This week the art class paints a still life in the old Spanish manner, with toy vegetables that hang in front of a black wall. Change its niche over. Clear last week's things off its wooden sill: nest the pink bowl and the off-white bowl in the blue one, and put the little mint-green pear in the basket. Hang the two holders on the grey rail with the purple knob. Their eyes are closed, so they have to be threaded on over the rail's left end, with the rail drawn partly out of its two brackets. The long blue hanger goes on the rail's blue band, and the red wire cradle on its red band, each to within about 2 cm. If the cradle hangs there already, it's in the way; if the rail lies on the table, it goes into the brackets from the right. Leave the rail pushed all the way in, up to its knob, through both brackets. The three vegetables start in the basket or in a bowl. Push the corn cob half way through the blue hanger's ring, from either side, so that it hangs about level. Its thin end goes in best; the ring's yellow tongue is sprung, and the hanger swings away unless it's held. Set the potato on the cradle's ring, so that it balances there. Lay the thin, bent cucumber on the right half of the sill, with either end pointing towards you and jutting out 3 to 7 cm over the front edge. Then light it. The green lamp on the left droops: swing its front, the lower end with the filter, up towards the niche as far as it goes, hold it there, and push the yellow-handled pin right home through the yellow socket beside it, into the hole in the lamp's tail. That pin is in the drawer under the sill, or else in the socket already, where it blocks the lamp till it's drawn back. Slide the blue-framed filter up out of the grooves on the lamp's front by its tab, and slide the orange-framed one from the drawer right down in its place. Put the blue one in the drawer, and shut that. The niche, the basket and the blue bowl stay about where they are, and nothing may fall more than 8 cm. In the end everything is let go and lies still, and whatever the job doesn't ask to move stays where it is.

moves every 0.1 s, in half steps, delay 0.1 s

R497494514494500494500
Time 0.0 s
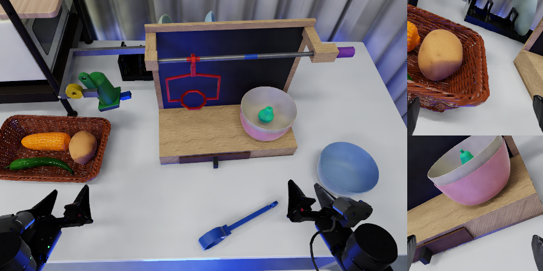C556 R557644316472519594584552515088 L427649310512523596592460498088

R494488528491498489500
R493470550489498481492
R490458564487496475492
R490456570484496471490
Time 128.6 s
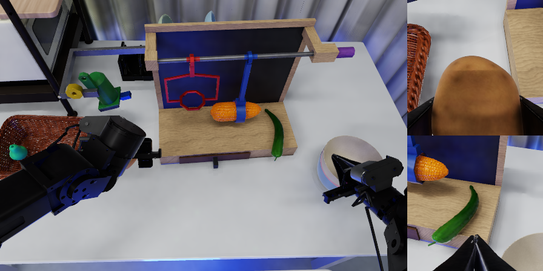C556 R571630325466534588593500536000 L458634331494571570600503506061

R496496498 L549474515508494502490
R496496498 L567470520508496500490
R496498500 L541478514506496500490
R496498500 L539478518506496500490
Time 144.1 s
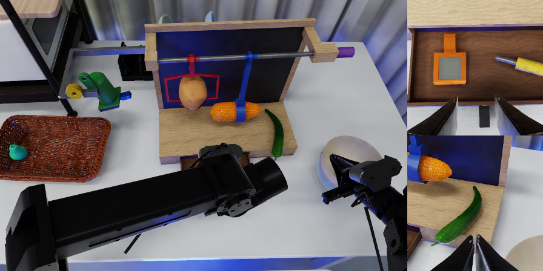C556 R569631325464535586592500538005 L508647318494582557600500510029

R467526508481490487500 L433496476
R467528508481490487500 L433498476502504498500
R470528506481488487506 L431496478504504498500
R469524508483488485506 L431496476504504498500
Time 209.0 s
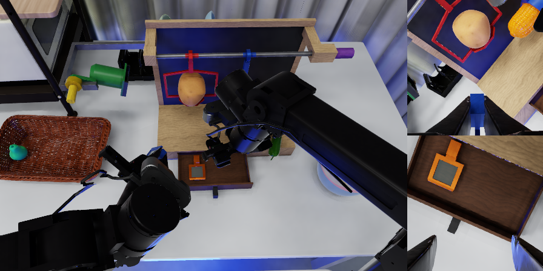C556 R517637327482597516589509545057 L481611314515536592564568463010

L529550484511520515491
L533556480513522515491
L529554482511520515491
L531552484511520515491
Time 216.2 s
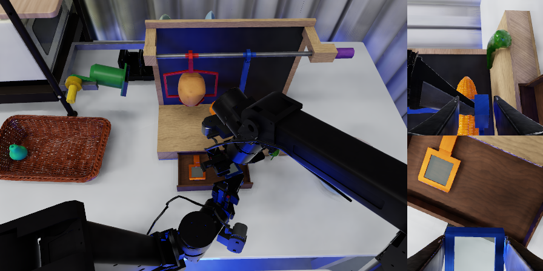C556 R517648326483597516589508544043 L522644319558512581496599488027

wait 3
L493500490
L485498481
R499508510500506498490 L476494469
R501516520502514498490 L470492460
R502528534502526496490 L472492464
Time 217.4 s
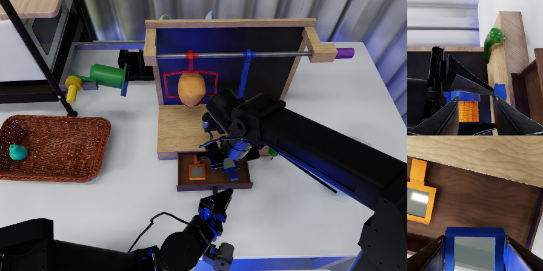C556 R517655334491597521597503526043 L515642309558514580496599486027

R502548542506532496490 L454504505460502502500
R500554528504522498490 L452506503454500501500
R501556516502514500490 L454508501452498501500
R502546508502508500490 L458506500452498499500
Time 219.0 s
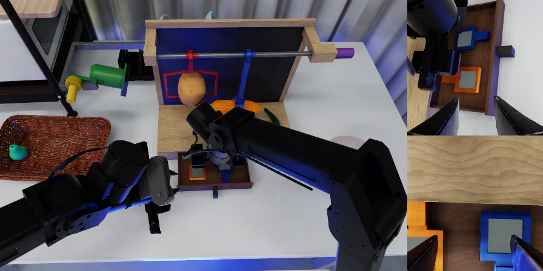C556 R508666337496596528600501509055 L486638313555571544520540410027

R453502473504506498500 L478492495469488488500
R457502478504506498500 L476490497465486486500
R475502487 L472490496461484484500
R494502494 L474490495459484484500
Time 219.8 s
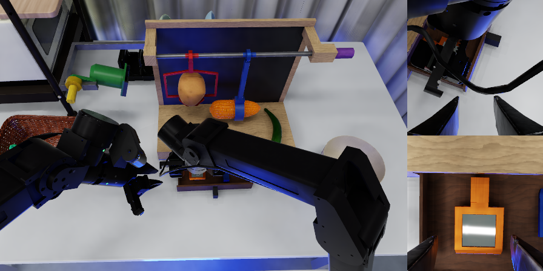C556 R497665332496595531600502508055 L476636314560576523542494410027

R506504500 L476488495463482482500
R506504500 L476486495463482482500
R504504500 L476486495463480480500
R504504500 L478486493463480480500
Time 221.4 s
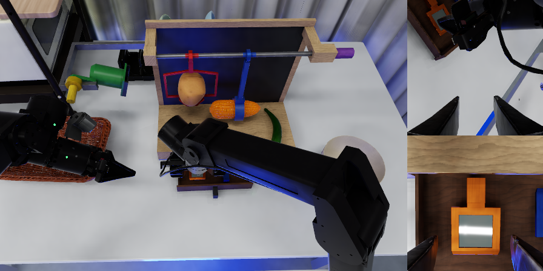C556 R498665332497595532600501507055 L463633314578563506557433452027

L502490496
L500492496
L500492496
L502492496
L502492496
L502492496
L502492496
L502492494
L502490496
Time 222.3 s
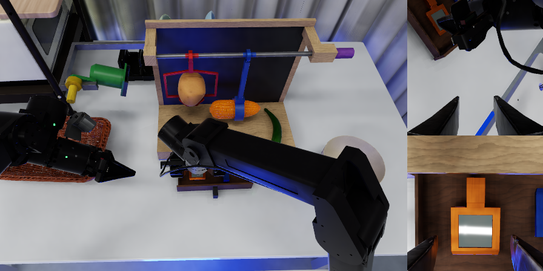C556 R498665332497595531600501507055 L463633314578562506557433453027

L500492496
L500494496
L500496498
L500494498
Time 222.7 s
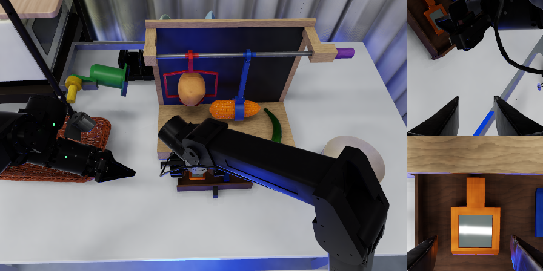C556 R498665332497595531600501507055 L463633314579562505556432453027

L500494498
L502494498
L502494498
L502494498
L500494498
L500494498
L500496496
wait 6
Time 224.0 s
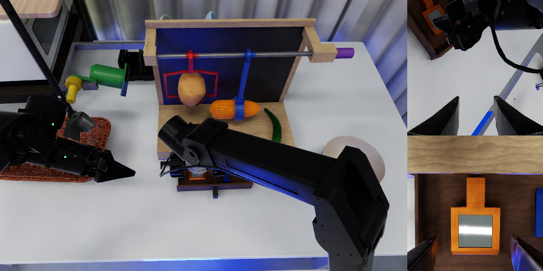C556 R498665332497595531600501507055 L463632313579561505556432453027

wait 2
R500508500
R500516498
R498524500
R498526500
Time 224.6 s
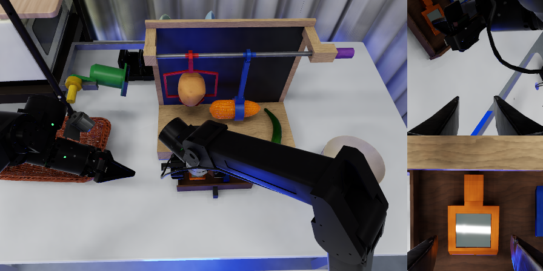C556 R498667331498595531600500507055 L463632313579561505556432453027

R496524502
R496520502
R496514502
R496510502
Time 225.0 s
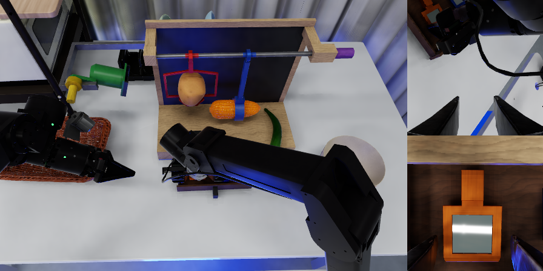C556 R499671331498595531600500507055 L463632313579561505556432453027

R496508500500498502475
R496508498500498502475
R496508496498498500485
R498508492496498500488
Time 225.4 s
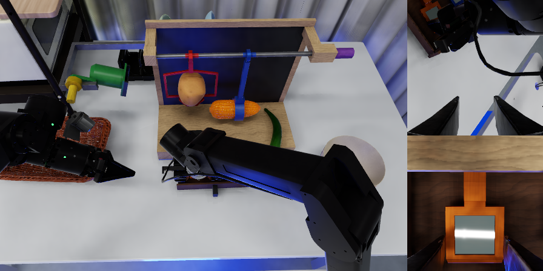C556 R498671333497594533600501507043 L463632313579561505556432453027

R498508492496498500488
R498508492496498500488
R498508492
R498508492
R499498488
R499490484
R501468478
R501448474
R497436478505496510490
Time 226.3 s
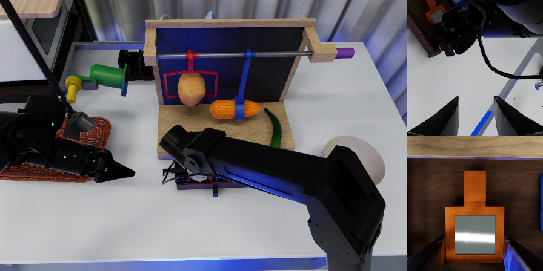C556 R499670330499595531600499507043 L463632313579561505556432453027

R495440480513494515490
R493458478519490521490
R491472479527486526490
R487478481530484530490
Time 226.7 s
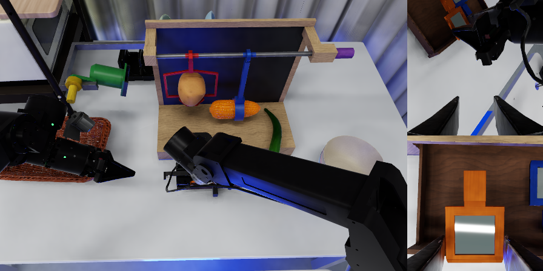C556 R500662324490592537599507511043 L463632313579561505556432453027

R483474485532484532490
R483472487534484532490 L514504503
R483470487534484532490 L526508505
R483470487534484534490 L543516514
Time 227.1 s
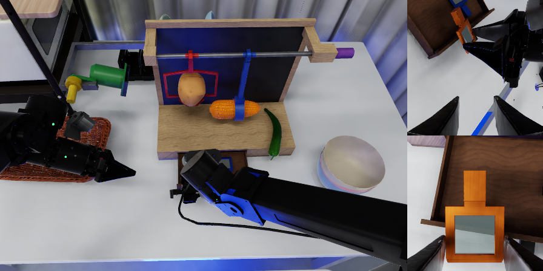C556 R499661319471582549595520523043 L464632313579561505555432453027

R483468485534484534490 L553522519
R483466485534484534490 L557528525
R483466487532484532490 L553526527
R484468495525488525490 L535520522
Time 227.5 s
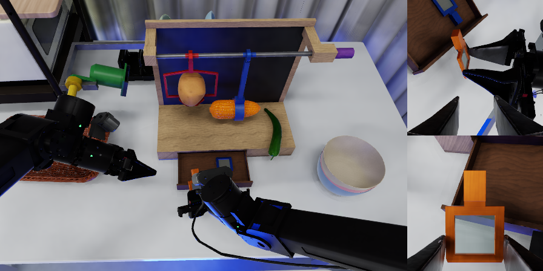C556 R499660315453566558588530536043 L475635316580560503554431452027

R484468497519492519490 L529516518
R486472497515494515490 L527516516
R488476495513494513490 L525514515
R492478500511496513490 L521514513
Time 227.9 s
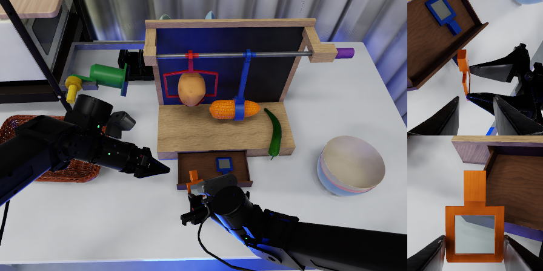C556 R498658313445557561584534543043 L481638318580560504554431453027

R492476500509496511490 L515510513
R492478502508496508490 L513508513
R492480502506498506490 L513508513
R492482502504498506490 L513506513
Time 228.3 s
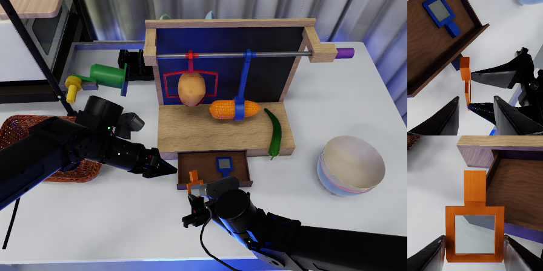C556 R498658313443554562582535545043 L484640319580561503555430453027

R492482502504498506490 L515506513
R492482502504498506490 L511504513
R492484502504498504490 L505504510
R492482502504498504490 L501502510
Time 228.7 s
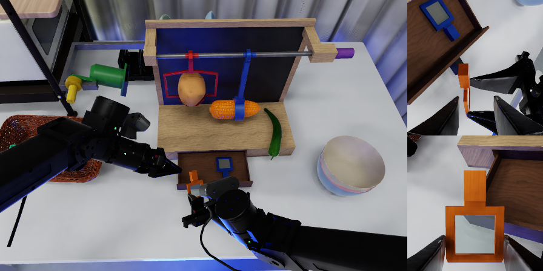C556 R497658313443554562582535545043 L486641320579561503555430453027

R492482502504498504490 L502502508
R494484502504498506490 L502502506
R494484502504498506490 L500500508
R492484502504498506490 L500500508
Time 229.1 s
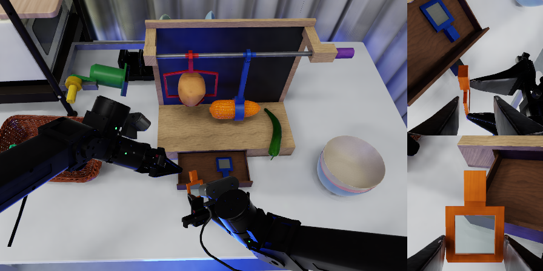C556 R497658313443554562582535545043 L487641320580561503555430453027

R492482504504498506490 L500502506
R492482504504498506490 L500502506
R492482502504498506490 L500502506
R492482502504498506490 L500502506
R492482502506498506490 L500502506
R492482502506498504490 L500502506
R492482502504498504490 L500502506
R494484504504498504490 L500502504
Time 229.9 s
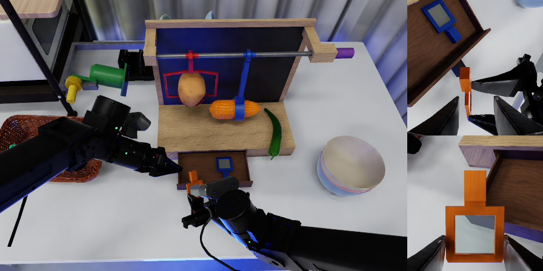C556 R497658313443553562582535545043 L487641320579561504556431453027

R494484504504498504490
R494484504504498506490
R494484502504498506490
R494484502504498506490
R494484502504498504490
R492482502504498506490
R492482502504498506490
R492482502504498506490 L506506500496500498500
R492482502504498506490 L510514501492498496500
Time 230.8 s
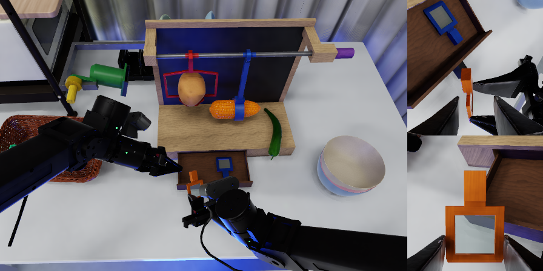C556 R497658313443554562582535545043 L487641321579561505556431453027

R492482502504498506490 L514518501492498494500
R494486502 L514518499492498494500
R496490502 L514514501492500494500
R498494502 L512512501494500494500
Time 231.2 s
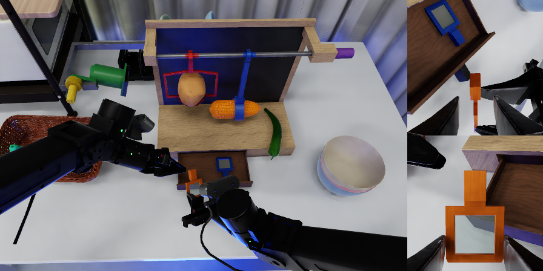C556 R497656313441552562581537546043 L489645322580560504555429457027

L508508498496500496500
L508508496496500496500
L508510496494500496500
L510514497494500494500
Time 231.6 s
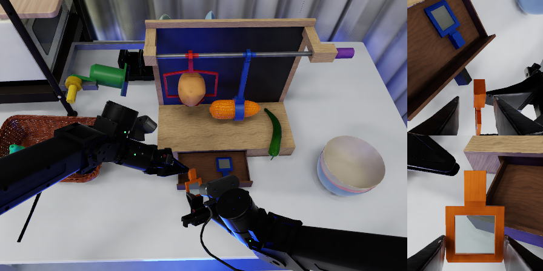C556 R497656313441551562581537546043 L490646322581559504555427459027

L506508496496500496500
L504502496
L502500496
L502500496
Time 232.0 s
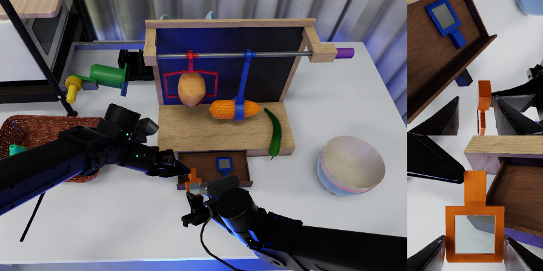C556 R497656313441551562581537546043 L491648322582558503554426461027

hold
hold
hold
hold
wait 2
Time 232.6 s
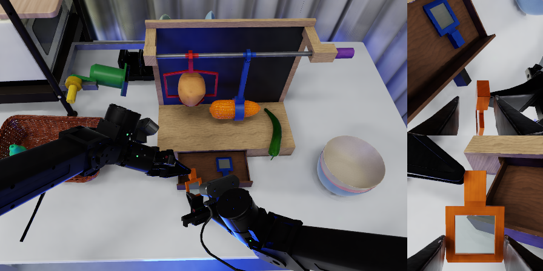C556 R497656313441551562581537546043 L491648322582557503553425461027

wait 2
L504500498
L508500498504500502500
L512502501506500504500
L512504505508498506500
L508504506506498506500
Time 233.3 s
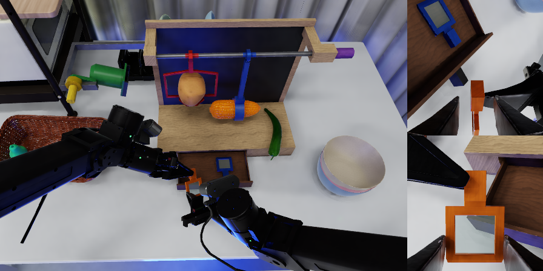C556 R496656313441551562581537546043 L493648321582558502553426459027

L508506506504498504500
L508508506
L508506508
L506504508
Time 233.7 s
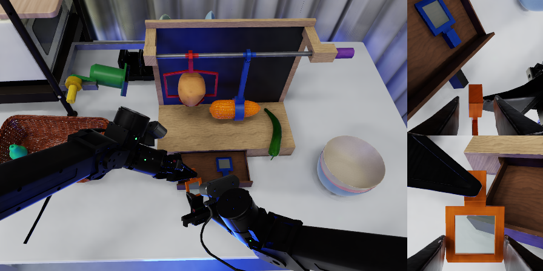C556 R496656313441551562581537546043 L495649321581559503554427458027

L506506506
L504502506502498502473
L502502506502498502473
L500502506502498502485
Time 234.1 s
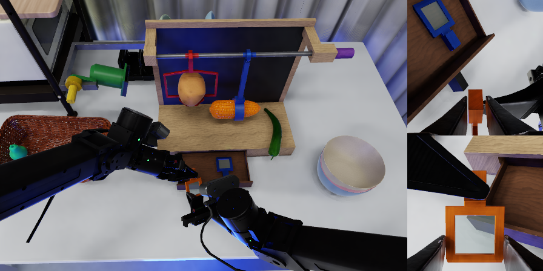C556 R497656313441551562581537546043 L496650321581559503555427458012

L500498504502498502491
L500498504502498502491
L500498506502498502491
L500498504
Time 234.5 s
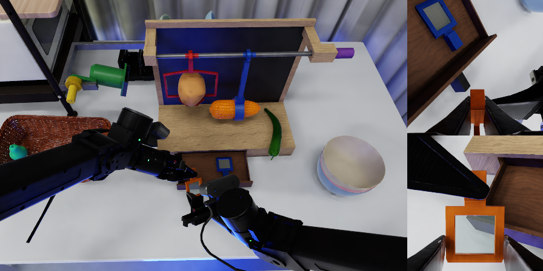C556 R497656313441551562581537546043 L496650321580559503555428458010

L500498504
L500498504
L500498506
L500498506
L500498504
hold
L500498504
L500498504
L500498504
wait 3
R500500500500500498515
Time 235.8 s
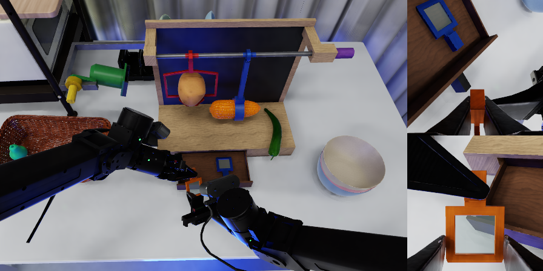C556 R497656314441551563581537546043 L496650322580560504556428458010

R500500500500500500515
R500502500500500498512
R504506498
R504506498
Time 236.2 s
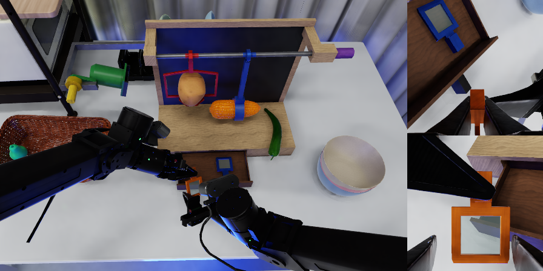C556 R496655313440550562580537547057 L496650322580560504556428458010

R506506500
R506506502
R506506502
R506508502
R517506491
R527502479
R547500475 L484482497
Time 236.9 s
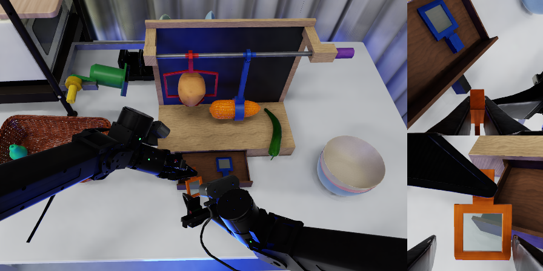C556 R496654312440550562580537548057 L496650322580560504556429458010

R561500475 L470462496
R559502483 L460442498502498502491
R549504491 L458436498504498506491
R534508494 L466452496504498508491
